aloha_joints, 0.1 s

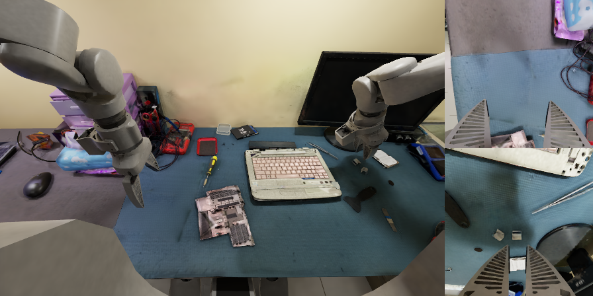R joints 53 -56 -158 -107 2 -35 56, 347 -511 60, 11 -45 -89, 98 22 1, 32. L joints -76 60 157 -146 132 -53 38, 171 245 116, 0 0 -100, 100 -9 0, 114. Base. Head 0 44. Camera -119 24 571, 70 0 -72, 0 -100 -1
[-1.325, 1.055, 2.746, -2.551, 2.310, -0.923, 0.664, 0.95, 0.925, -0.983, -2.757, -1.869, 0.026, -0.619, 0.974, 0.27, 0.000, 0.000, 0.000, 0.000, 0.774]

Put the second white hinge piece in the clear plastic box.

[-1.325, 1.055, 2.746, -2.551, 2.310, -0.923, 0.664, 0.96, 0.858, -0.944, -2.743, -1.877, 0.022, -0.693, 0.948, 0.28, 0.000, 0.000, 0.000, 0.000, 0.773]
